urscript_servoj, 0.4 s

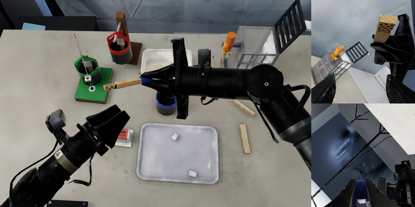R joints 29 88 -81 68 51 52, 283 46 384, 21 93 -31, -63 -11 -77, 9. L joints -27 46 -23 41 -29 -86, 222 113 333, 72 -69 10, -54 -45 71, 58. Camera -3 4 850, 44 5 -90, 5 -100 -3
servoj([0.5005, 1.5308, -1.4212, 1.1888, 0.8925, 0.9085]) # right
rq_move(231) # right
servoj([-0.4664, 0.8014, -0.3949, 0.7117, -0.5124, -1.4985]) # left
rq_move(106) # left

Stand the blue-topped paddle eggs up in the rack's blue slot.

servoj([0.5246, 1.4979, -1.1702, 1.4562, 0.8303, 0.8248]) # right
rq_move(255) # right
servoj([-0.4672, 0.8107, -0.4132, 0.6997, -0.5336, -1.4762]) # left
rq_move(107) # left
